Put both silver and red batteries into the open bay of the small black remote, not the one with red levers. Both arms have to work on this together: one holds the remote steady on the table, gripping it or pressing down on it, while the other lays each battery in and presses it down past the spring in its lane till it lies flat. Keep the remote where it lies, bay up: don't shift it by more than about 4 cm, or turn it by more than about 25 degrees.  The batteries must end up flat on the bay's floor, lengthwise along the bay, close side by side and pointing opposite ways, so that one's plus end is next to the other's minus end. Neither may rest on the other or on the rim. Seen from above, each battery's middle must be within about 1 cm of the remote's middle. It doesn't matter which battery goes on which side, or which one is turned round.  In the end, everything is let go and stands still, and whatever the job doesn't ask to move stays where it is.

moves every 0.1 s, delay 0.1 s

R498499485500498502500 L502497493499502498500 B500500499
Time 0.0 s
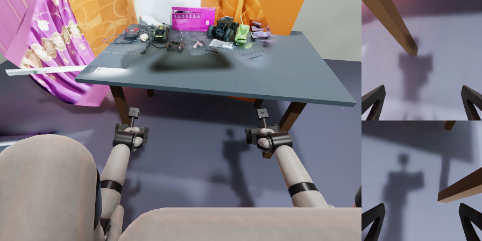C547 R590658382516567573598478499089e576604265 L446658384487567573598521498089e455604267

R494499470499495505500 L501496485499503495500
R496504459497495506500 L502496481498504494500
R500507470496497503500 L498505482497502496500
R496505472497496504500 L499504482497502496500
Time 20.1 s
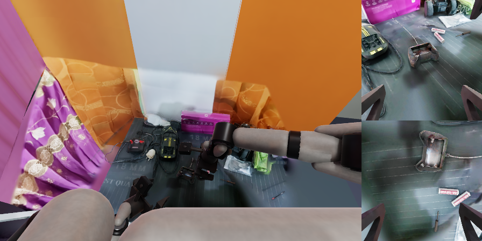C547 R521660338482598505526500597089e586568294 L482666321565540564570500429089e427590227

B518503500
B518503500
B518503500
B519503500
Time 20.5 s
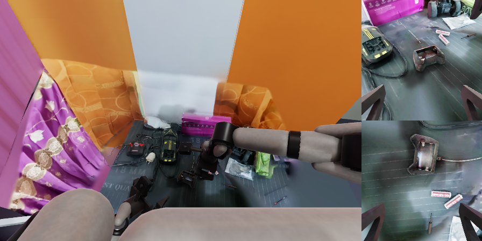C547 R521660338482598505526500597089e586568294 L482666321565540564570500429089e427590227

B519503500
B519503500
B519502500
B519502500
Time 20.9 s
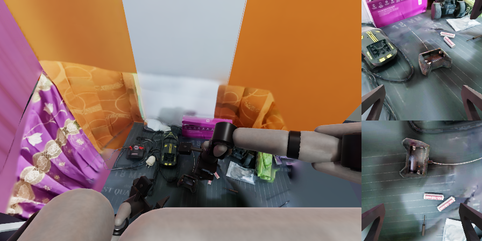C547 R521660338482598505526500597089e586568294 L482666321565540564570500429089e427590227

B519502500
B514502500
B509502500
hold
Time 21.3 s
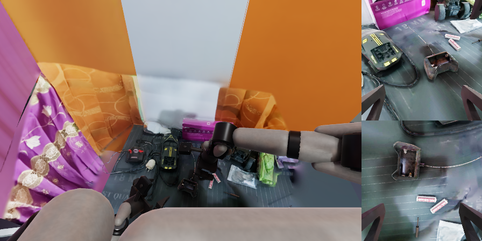C547 R521660338482598505526500597089e586568294 L482666321565540564570500429089e427590227

hold
hold
hold
R507504501500508500490 L510504505500505499477
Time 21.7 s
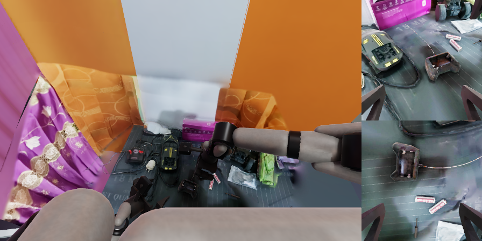C547 R521660338482598505526500597089e586569294 L482666321565540564570500429089e427591227

R514510502500516500490 L520509510501509497477
R519515500500520499485 L526509515503511496466
R519517495499519499490 L527507517504511496479
R516515495499518501485 L527507517503511497466
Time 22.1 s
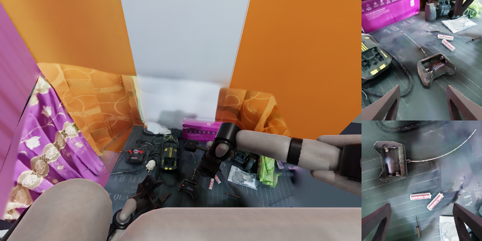C547 R526663340484598511545498589072e587574290 L488670323574537556561498421048e432596232

R517514498499519501490 L527507516503512497478
R519515498499519500485 L526509515503511496469
R518515497499519500490 L523512514503510497482
R517516495498519500485 L517514508502506498494
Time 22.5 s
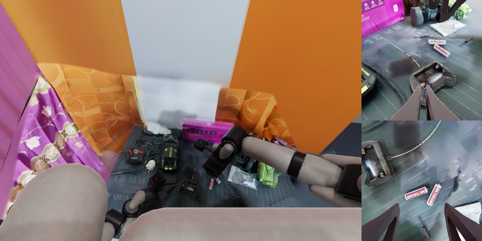C547 R533668341486598515568498573051e588583283 L497676329583533546549499413003e440602241

R517515496498518500490e493529474 L510515505501502498500
R515515497499518500485e488531472 L505510501
R511516496500518501490 L503503500
R505518494499513501491 L504496502
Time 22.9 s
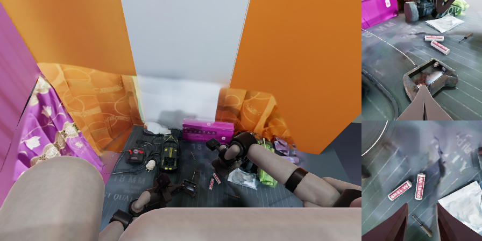C547 R542674342492598518585498552031e586593275 L500681329585531543546498411000e447605247

R503517496499508502500 L502497501
R502513500500505501500e486513488 L502498501
R503510502500503500500e486513489 L502498501
R496509497 L501498501
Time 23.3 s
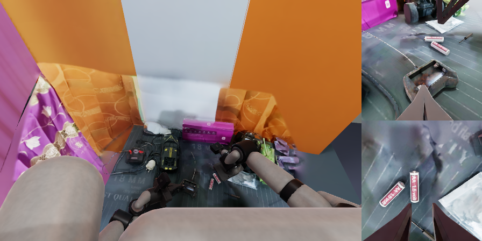C547 R545680341494598519590497543025e582599270 L500681330585531543546499411000e447605247

R492509495
R498508497
R498508498e492505495
R497507500e491506494
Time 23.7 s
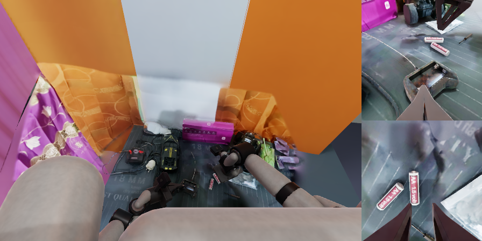C547 R545683341493598518591498542025e579600269 L501681330585531543545499411000e447605247

R496506498
R498502499
hold
hold
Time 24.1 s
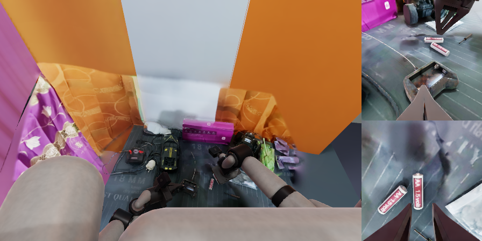C547 R543685340492598518590499543025e577602268 L501681330585531543545499411000e448605248

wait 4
R498504498 L499502500
R496508495501499501500 L497506501501500501500
R496510496 L497509500
R498510496 L500508500
R498508497 L502506500
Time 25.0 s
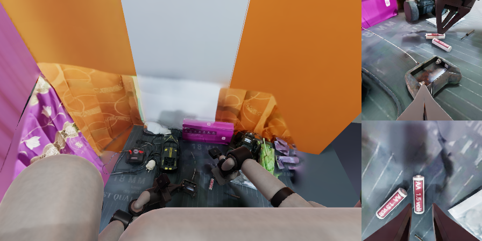C547 R543688340492598518591500542025e576602267 L500683330585531543545500411000e449606249

R495504499e493503497 L501506501
R495503499e492504496 L500505501
R496503498 L500504501
R498501499 L500504500
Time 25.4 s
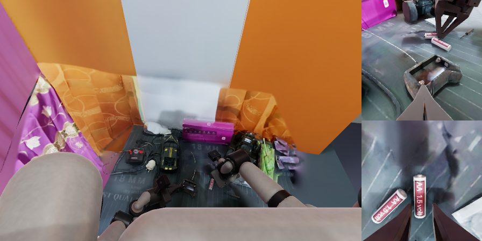C547 R543691339492598518590500543025e574603267 L500684330586529542544502410000e451607251

R499500501 L500504500
R500500500500500500475 L500504500
R500500500500500500475 L500504500
R499499501500500500488 L500504500
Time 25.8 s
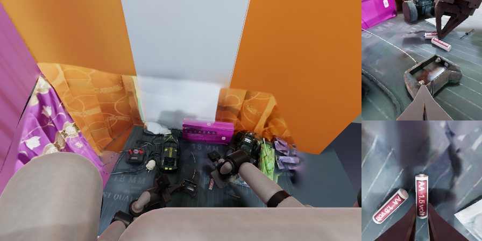C547 R543691339492598518590500543013e574604267 L500684330586529542544502410000e451607252

R499499501500500500488 L500504500
R499499500500500500488 L500504500
R500487499 L500504500
R500474500 L500504500
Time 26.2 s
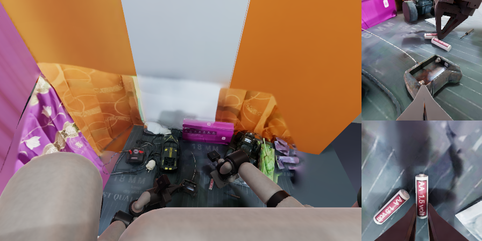C547 R542690339491598518590500543013e574604266 L500684330586529542544502410000e451607252

R498467501500499500490 L500504500
R499470498500498499490 L500504500
R492481494499491497490 L500504499
R485492492497485496490 L500504500
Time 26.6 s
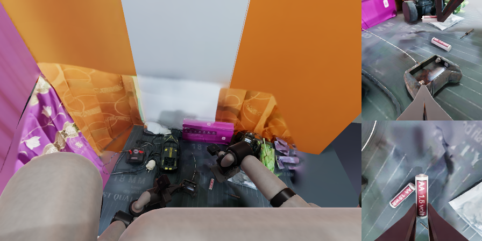C547 R540679339491598518589500546013e576603266 L500684330586529542544502410000e451607252

R480499488496482496490 L500504500
R484498493497484495490 L500504499
R484498494497484495490 L500504500
R481498493497483496490 L500504500
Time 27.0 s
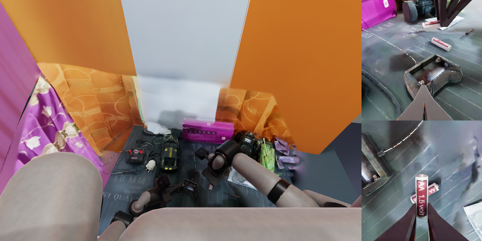C547 R532679335492599511576499565013e577599272 L500684330586529542544502410000e451607252

R478496495497483497490 L500504500
R479496496498483496490 L500504500
R479496496498483496490 L500504500
R478496496498485497490 L500504500
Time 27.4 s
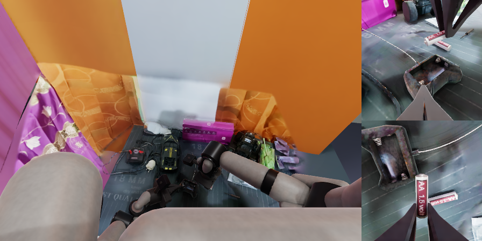C547 R524679331496600504558499581013e575593281 L500684330586529542544502410000e451607252

R485496500499490498490 L500504500
R488498501500491499490 L500504500
R490500499499491499490 L500504499
R489501497499492498490 L500504499
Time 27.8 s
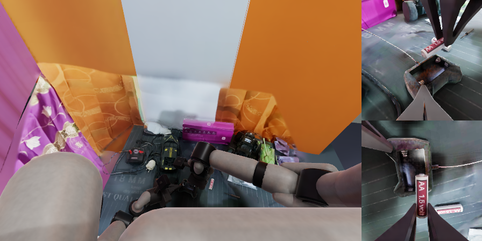C547 R518679330498600501545500589013e571589287 L500684330586529542544502410000e452607252

R491499501500494499490 L500504499
R492500502500497500490e493492508 L500504500
R496503503 L500504499
R496504504 L500504499
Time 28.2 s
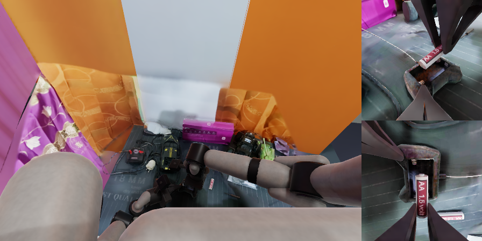C547 R515680330499600500540500592013e568587290 L500684330586529542544502410000e452607252

R494504503 L500504499
R495502502 L500504500
R497500500 L500504499
L500504499
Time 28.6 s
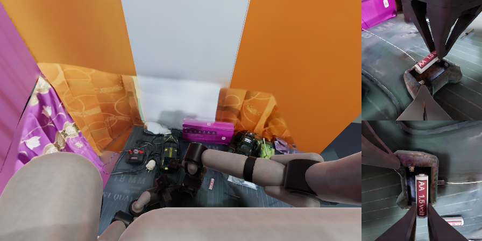C547 R514682331499600500540500592013e565586291 L500684330586529542544502410000e452607252

L500504500
L500504500
L500504499
L500504499
L500504499
L500504500
L500504499
L500504499
L500504499
L500504500
L500504499
R500503503500499500490 L500504499
R500507506500498499490 L500504499
R501507505 L500504500
R499504503 L500504500
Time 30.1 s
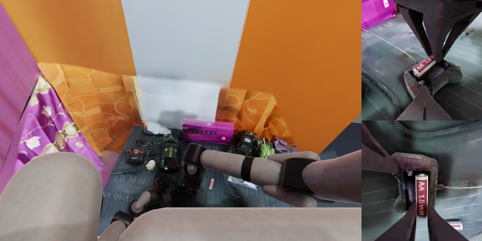C547 R514684332500600500538500593013e564586291 L500684330586529542544502410000e452607252

R498503501 L500504499
R499503501 L500504499
R500502500500501501514 L500504500
R500500501500501501514 L500504499
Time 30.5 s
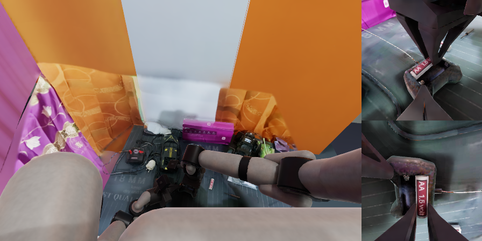C547 R513685333500600501537499593013e562586292 L500684330586529542544502410000e452607252

R500501500500500501512 L500504499
L500504499
R502499501 L500504500
L500504499
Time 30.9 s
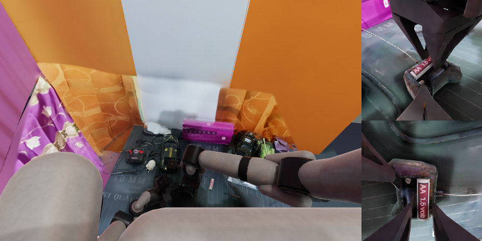C547 R512685333499600501537500593025e562586292 L500684330586529542544502410000e452607252

L500504499
R501492500 L500504499
R501485500 L500504499
R501483500500501501500 L500504499
R502484501502501503500 L500504499
R504494500502500503491 L500504499
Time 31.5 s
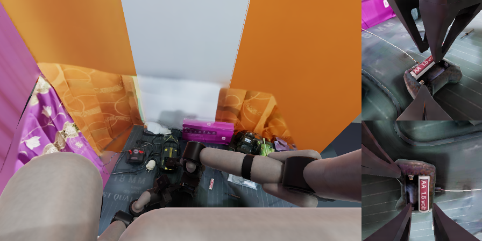C547 R511680333496600502537500593025e565585291 L500684330586529542544502410000e452607252

R506502500501501503491 L500504500
R504506500501501502485 L500504500
R501506499500500501491 L500504499
R499505499 L500504499
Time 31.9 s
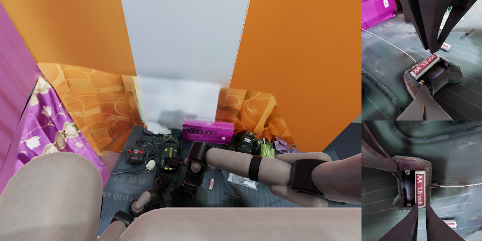C547 R513680334493600504538499593006e569586290 L500684330586529542544502410000e452607252

R500504499 L500504499
R497502499 L500504500
R496500499 L500504499
R498500499 L500504499
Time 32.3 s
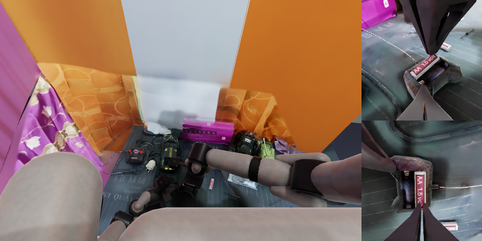C547 R513681334493600503538499593002e568586290 L500684330586529542544502410000e452607252

R499500498 L500504499
R498500498 L500504499
L500504499
L500504500
L500504499
L500504499
L500504499
L500504499
L500504499
L500504499
R500503500 L500504499
R501505500 L500504499
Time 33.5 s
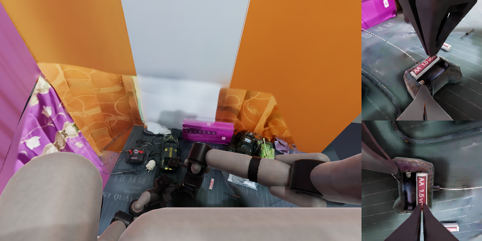C547 R513681333493600503538500593002e568586290 L500684330586529542544502410000e452607252

R501506499 L500504499
R500505499 L500504500
R500505498 L500504499
R500504498 L500504499
